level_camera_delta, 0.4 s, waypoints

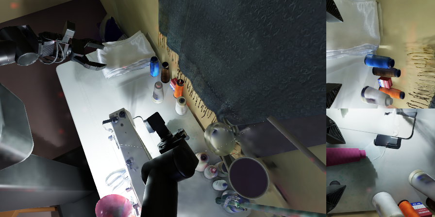R 35 784 209, 1 91 41, 83 -24 51, 74. L -259 710 574, 80 57 18, 20 3 -98, 103. Camera 862, 0 92 40, 100 0 0

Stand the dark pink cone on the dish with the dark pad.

R499503493477493488501
